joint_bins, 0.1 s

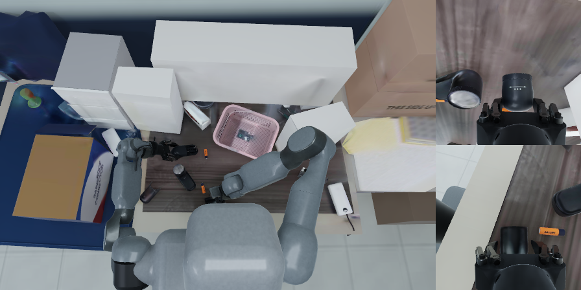R joints 29 69 -113 113 62 -26 -1, 238 7 13, -9 30 -95, 95 31 0, 69. L joints 47 -65 -25 -81 -155 -12 -82, 482 167 48, 17 -61 -78, 96 26 0, 58. Camera 56 -16 1384, 32 -1 -95, -1 -100 0

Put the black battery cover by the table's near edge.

133 126 130 133 131 125 127 190 128 128 128 128 128 128 128 50
